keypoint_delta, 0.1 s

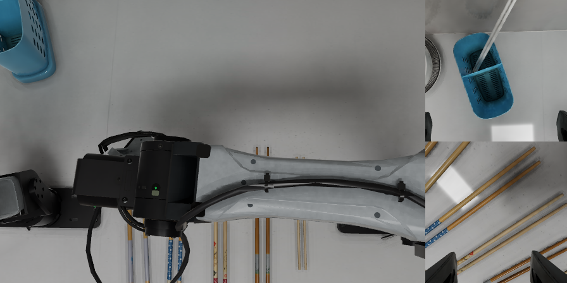R -44 595 28, -1 100 1, 61 0 79, 57. L -341 417 286, 3 89 45, 100 -1 -4, 98. Camera 712, -1 98 18, 100 1 0

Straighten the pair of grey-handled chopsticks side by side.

R470505479484500511523500483 L500500500500500500500500500
